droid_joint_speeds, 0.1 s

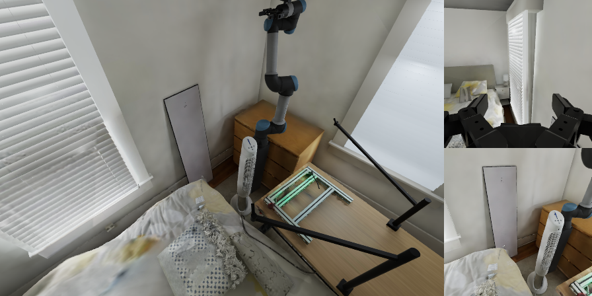R joints -118 -90 -23 -54 -159 12, 63 -87 1787, 99 -14 -8, -14 -99 0, 85. Camera 1125 927 2120, -41 -56 -72, -81 59 0

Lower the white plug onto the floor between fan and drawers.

[0.00, 0.08, -0.17, 0.03, 0.00, 0.02, 0.00]
